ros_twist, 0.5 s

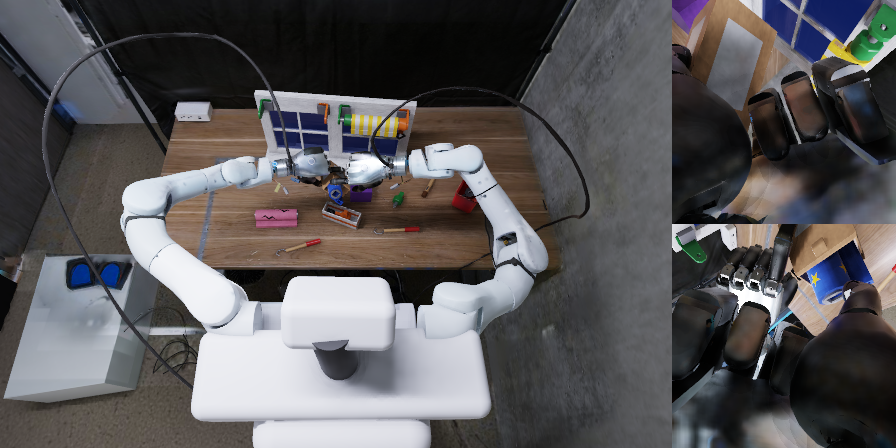R 469 -8 311, 30 40 -86, -6 -90 -44, 55, tips -28 -129 246, -27 -199 247, -5 -142 145, 20 -138 143, 37 -147 131. L 557 42 220, 37 -35 -86, 40 -78 49, 53, tips -47 136 233, -48 202 231, -20 155 132, 0 156 130, 15 166 116. Camera -180 -10 1308, 46 2 -89, 2 -100 -2

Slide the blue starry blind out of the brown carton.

right_twist: {linear: {x: 0.007, y: 0.007, z: -0.021}, angular: {x: 0.01, y: 0.00, z: 0.00}}
right_gripper: {position: 0.054}
right_thumb: {thumb_x: 0.000, thumb_y: 0.000, thumb_z: 0.000}
right_index: {index_x: 0.000, index_y: 0.000, index_z: 0.000}
right_middle: {middle_x: 0.000, middle_y: 0.000, middle_z: 0.000}
right_ring: {ring_x: 0.000, ring_y: 0.000, ring_z: 0.000}
right_little: {little_x: 0.000, little_y: 0.000, little_z: 0.000}
left_twist: {linear: {x: 0.002, y: -0.002, z: -0.002}, angular: {x: 0.01, y: -0.01, z: 0.01}}
left_gripper: {position: 0.030}
left_thumb: {thumb_x: 0.000, thumb_y: 0.000, thumb_z: 0.000}
left_index: {index_x: 0.000, index_y: 0.000, index_z: 0.000}
left_middle: {middle_x: 0.000, middle_y: 0.000, middle_z: 0.000}
left_ring: {ring_x: 0.000, ring_y: 0.000, ring_z: 0.000}
left_little: {little_x: 0.000, little_y: 0.000, little_z: 0.000}
